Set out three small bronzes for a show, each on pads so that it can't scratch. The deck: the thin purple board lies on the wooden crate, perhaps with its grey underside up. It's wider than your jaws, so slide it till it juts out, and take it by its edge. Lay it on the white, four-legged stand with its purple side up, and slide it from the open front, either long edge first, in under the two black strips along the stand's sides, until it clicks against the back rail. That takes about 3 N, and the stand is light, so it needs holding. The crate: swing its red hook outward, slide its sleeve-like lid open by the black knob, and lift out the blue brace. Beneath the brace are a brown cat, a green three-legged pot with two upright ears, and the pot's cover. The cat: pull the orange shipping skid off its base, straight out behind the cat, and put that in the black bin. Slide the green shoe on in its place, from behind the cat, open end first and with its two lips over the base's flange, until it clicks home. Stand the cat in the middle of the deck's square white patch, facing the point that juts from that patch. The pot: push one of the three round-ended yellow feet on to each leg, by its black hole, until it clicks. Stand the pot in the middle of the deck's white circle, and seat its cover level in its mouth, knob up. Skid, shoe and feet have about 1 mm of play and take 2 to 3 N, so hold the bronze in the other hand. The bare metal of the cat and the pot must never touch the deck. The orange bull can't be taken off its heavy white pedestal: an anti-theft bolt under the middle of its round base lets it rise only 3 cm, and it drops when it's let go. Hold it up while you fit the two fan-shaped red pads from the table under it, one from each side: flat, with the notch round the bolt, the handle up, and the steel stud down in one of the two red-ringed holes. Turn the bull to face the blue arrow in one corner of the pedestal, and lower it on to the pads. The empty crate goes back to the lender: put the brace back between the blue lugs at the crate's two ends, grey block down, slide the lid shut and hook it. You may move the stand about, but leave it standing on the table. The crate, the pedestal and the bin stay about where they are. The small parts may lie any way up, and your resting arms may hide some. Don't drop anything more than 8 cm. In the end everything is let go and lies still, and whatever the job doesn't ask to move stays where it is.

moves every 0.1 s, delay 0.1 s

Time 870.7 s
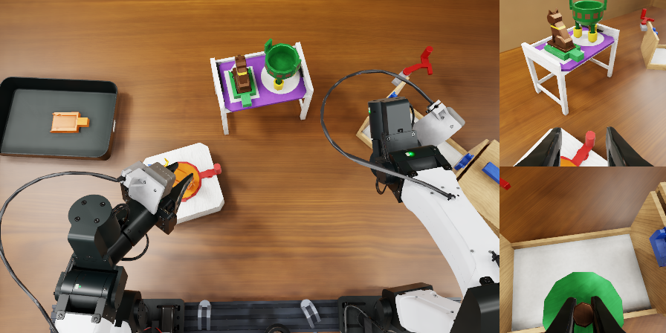C573 R583689321557567547563500422013 L472675300557530577580500441031

R457473519497468503490
R456473519497468502490
R454473518497467502490
R453481519494467502490
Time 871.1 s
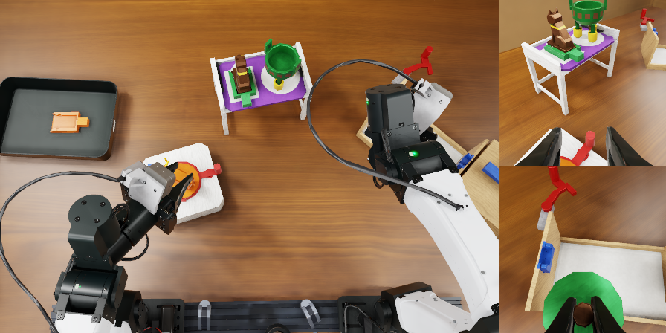C573 R573679327544567560581500441013 L472675300557530577580500441031

R452489520492467501490
R451489521493466501490
R450490520493466502490
R450486519495465502490
